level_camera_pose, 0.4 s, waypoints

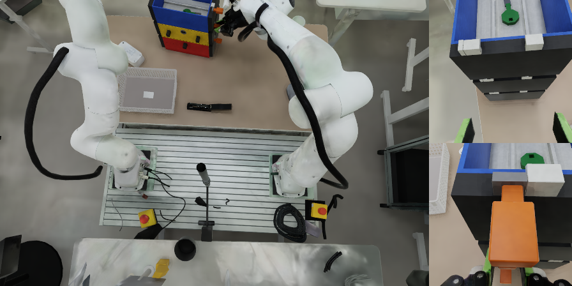R 15 955 739, -75 64 17, 22 0 98, 28. L -330 885 863, 66 74 -14, -21 0 -98, 82. Camera 1164, 0 98 22, 100 0 0
R504739435425564517522500598028 L418721466566574486479500402082

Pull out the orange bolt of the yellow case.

R505739434425564517522500597000
